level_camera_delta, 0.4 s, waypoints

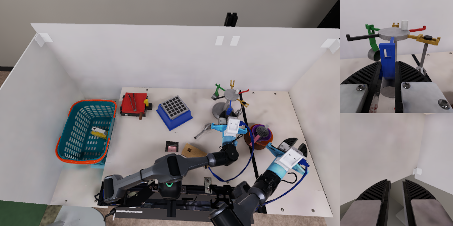R 529 701 260, 74 -1 67, -67 7 74, 20. L 292 782 452, 19 16 97, 98 -1 -19, 20. Camera 1077, -1 86 50, 100 1 0

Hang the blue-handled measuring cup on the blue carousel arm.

R500500500500500500501 L501497499500500499480
